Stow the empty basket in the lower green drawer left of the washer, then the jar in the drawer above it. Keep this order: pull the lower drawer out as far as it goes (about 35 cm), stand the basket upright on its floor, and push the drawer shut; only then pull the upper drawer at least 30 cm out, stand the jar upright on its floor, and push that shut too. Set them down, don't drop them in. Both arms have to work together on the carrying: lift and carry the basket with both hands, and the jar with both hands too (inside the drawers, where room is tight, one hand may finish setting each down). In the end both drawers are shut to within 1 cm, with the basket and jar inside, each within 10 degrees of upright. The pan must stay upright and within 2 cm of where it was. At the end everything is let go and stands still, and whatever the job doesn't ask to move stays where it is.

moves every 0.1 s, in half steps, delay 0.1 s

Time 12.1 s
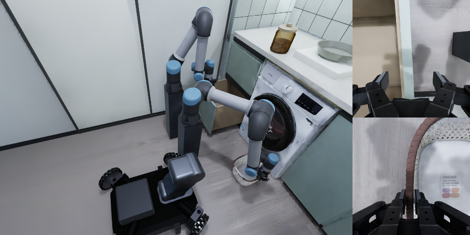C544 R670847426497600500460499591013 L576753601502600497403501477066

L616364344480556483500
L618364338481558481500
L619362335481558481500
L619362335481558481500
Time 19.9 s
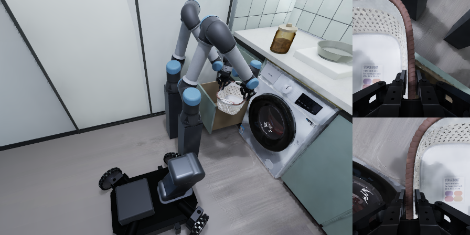C544 R640725541501600493420505560014 L596726577482596477418498557014

R499496742497460497490 L455490679514460521490
R499498742497460497490 L455492677510460520490
R497498741499460497490 L458492676508460515490
R496498740498460499490 L458494674505460512490
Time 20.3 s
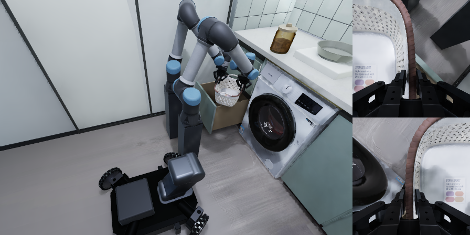C544 R640725570503600493411506546014 L591725598477595478410488543015

R495498736498462499490 L460494668504462508490
R492498731498462499490 L462496662503464505490
R492498699498468499490 L467496641501468503490
R494500668498472499490 L474498620501474503490
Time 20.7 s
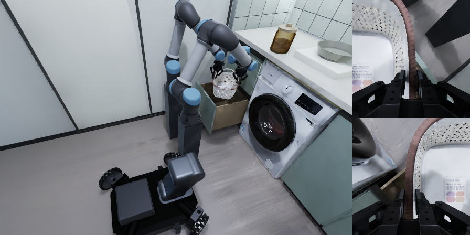C544 R640724598505600493405507532014 L587725618478594476405485528016

R494500616500482500490 L482498582501482503490
R497500575500488500490 L487500553499488502490
R497500541500494500490 L493500529500494500490
R498500520 L495500515
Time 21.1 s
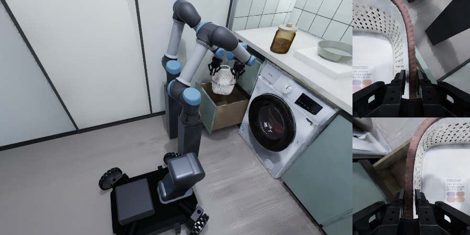C544 R640724611505600493403507525014 L585725627479594474403484521016

R499500510 L496500507
R500500506 L497500503
hold
hold
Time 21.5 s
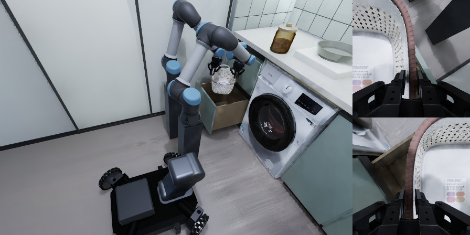C544 R639724612505600493403507524014 L585725628480594474403485520016

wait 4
R504526499 L502526501
R507552498 L506550502
R515602501 L513600504
R518644502 L520644504
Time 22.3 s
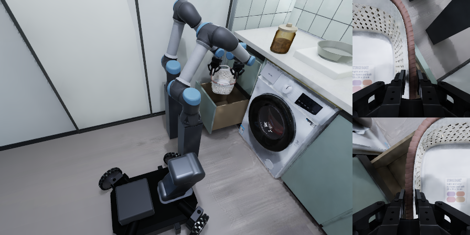C544 R640728613505600493403507524014 L585728629480594474403485520016

R520680502 L520680504
R521704500 L520702504
R515716499 L516716503
R513722498 L512722502
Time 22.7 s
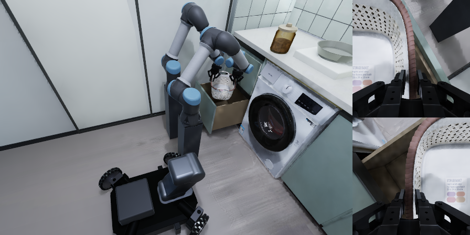C544 R642749613505600493403507524014 L588749629480594474403485520016

R507726498 L506726500
R505726497 L504728499
R503726497 L503728499
R501726496 L501728498
